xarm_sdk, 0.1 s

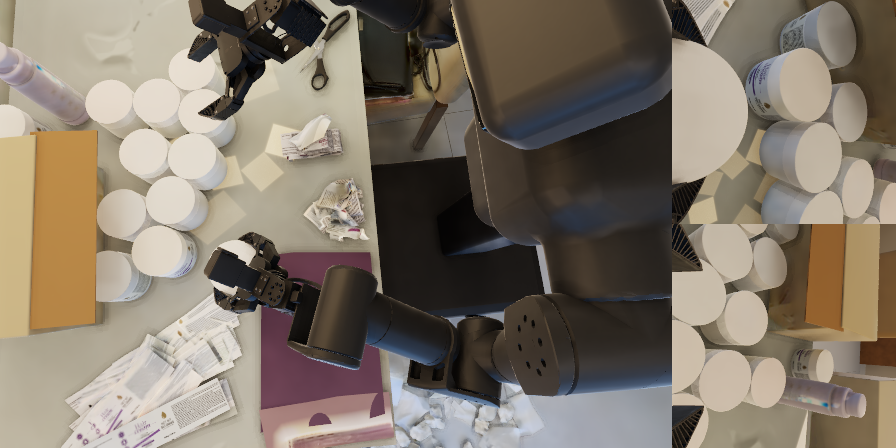R 484 -219 209, 81 13 -57, 16 -99 0, 108. L 455 94 98, 62 -34 -71, -49 -87 0, 100. Camera 249 165 880, -1 -17 -99, -100 7 0
right.set_servo_cartesian([483.7, -219.2, 209.0, -180.0, -55.2, 9.1])
right.set_gripper_position(850)
left.set_servo_cartesian([454.9, 93.9, 97.5, -179.8, -44.8, -29.2])
left.set_gripper_position(786)

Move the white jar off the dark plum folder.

left.set_servo_cartesian([480.3, 67.6, 96.3, -180.3, -45.1, -28.1])
left.set_gripper_position(629)
